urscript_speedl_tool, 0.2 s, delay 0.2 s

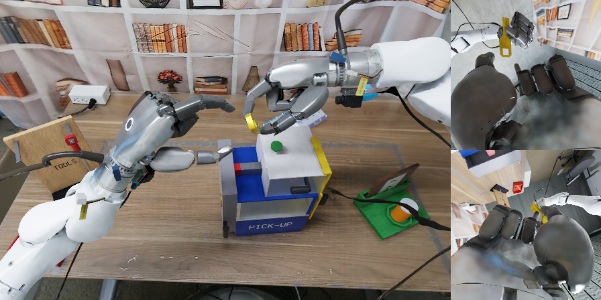R 55 357 333, -52 65 -55, 76 7 -64, 5, tips -48 -149 232, -47 -162 232, -21 -135 138, -1 -137 134, 13 -143 127. L 0 320 299, 94 20 27, 1 -82 57, 50, tips -70 136 220, -69 196 220, -33 154 123, -15 157 118, 1 164 112. Camera 789, 0 78 63, 100 0 0

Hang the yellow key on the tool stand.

speedl(in_tool([-0.014, 0.015, -0.017, 0.15, 0.06, -0.42]), a=5) # right
rq_move(255) # right
set_thumb([0.000, 0.000, 0.000]) # right
set_index([0.000, 0.000, 0.000]) # right
set_middle([0.000, 0.000, 0.000]) # right
set_ring([0.000, 0.000, 0.000]) # right
set_little([0.000, 0.000, 0.000]) # right
speedl(in_tool([-0.017, -0.006, 0.023, -0.13, -0.26, -0.35]), a=5) # left
rq_move(118) # left
set_thumb([0.000, 0.000, 0.000]) # left
set_index([0.000, 0.000, 0.000]) # left
set_middle([0.000, 0.000, 0.000]) # left
set_ring([0.000, 0.000, 0.000]) # left
set_little([0.000, 0.000, 0.000]) # left
